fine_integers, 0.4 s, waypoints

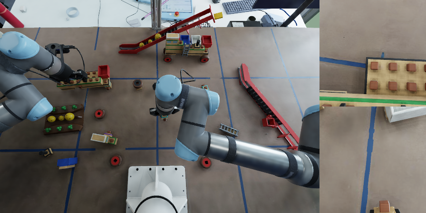R 363 -39 43, 1 0 -100, 9 -100 0, 32. L 540 400 83, 18 1 -98, 9 -100 0, 78. Camera 184 -5 699, 32 -2 -95, -3 -100 1
36317,-3877,4293,31350,1482,115,3179,54027,40042,8299,-31223,-1353,-2814,7756

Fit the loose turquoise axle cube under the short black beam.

35954,-2738,3654,31362,1510,117,26,54027,40041,8300,-31226,-1353,-2816,3704
